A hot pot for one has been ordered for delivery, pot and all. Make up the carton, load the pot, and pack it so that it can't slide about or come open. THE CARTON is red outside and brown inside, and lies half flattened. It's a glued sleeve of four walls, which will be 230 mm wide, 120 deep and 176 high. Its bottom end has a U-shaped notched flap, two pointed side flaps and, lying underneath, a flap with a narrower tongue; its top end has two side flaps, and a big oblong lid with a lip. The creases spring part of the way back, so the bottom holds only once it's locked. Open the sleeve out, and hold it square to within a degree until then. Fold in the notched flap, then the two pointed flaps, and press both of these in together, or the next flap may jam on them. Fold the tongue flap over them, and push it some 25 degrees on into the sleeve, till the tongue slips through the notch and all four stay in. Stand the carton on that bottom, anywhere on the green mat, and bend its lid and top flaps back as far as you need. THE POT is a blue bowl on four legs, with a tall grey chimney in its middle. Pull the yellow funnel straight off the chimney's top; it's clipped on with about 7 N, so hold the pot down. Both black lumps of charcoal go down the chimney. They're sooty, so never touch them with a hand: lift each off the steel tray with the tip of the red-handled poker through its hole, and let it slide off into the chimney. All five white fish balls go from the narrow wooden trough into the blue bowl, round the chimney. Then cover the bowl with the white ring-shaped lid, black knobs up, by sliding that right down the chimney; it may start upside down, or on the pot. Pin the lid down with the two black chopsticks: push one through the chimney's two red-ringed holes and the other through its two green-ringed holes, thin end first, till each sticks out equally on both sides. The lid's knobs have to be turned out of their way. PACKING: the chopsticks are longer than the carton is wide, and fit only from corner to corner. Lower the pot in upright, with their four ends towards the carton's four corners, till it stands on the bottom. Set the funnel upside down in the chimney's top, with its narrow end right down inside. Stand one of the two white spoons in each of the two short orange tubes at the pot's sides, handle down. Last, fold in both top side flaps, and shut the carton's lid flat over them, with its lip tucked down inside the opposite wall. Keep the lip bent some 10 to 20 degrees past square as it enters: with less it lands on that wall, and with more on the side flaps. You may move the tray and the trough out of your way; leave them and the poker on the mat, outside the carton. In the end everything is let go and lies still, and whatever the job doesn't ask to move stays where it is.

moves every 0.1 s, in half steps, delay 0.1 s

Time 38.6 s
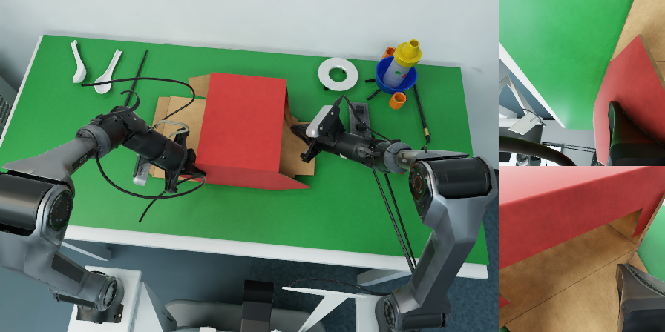C568 R530708354427545552558501581000 L477702322559580492512501599003

R566490439501500498500 L499504498
R553494425501500496500 L499504498
R537496415501502496500 L499504498
R527498408501502498500 L499504498
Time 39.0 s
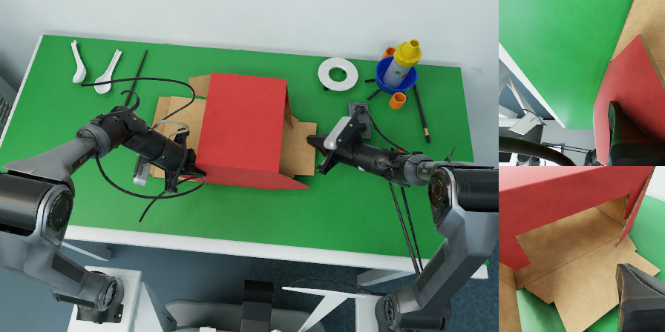C568 R539707347428546553560501580000 L477702322559580492512501599003

R517498436 L499504498
R516496438500504500500 L499504498
R517496430500506500500 L499504498
R519498414500508500500 L499504498
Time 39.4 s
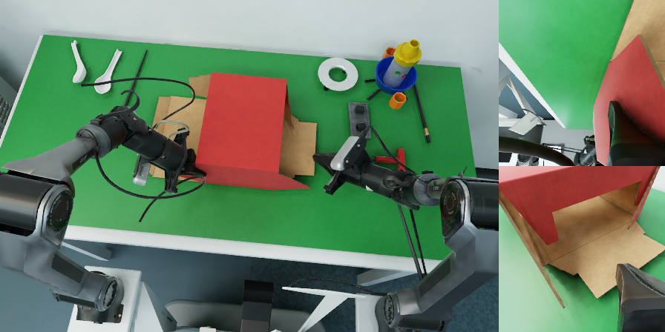C568 R542707334430547553561501579000 L477702322559580492512501599003

R512498439 L499504498
R502498438502506499500 L499504498
R494498430502508501500 L499504498
R491498425502508501500 L499504498
